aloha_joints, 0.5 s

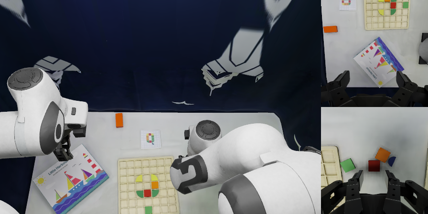R joints 12 -3 -1 -171 0 168 -33, 307 -169 46, 0 0 -100, -1 -100 0, 40. L joints 1 -41 0 -154 -1 112 46, 321 231 298, -3 -1 -100, -100 1 3, 85. Camera -9 -18 1103, 48 -3 -88, -6 -100 0
[0.013, -0.711, -0.005, -2.694, -0.010, 1.949, 0.805, 1.00, 0.217, -0.054, -0.020, -2.988, -0.009, 2.933, -0.571, 0.47]

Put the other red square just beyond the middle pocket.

[0.013, -0.711, -0.005, -2.694, -0.010, 1.949, 0.805, 1.00, 0.216, 0.054, -0.017, -2.973, -0.002, 3.028, -0.568, 0.47]
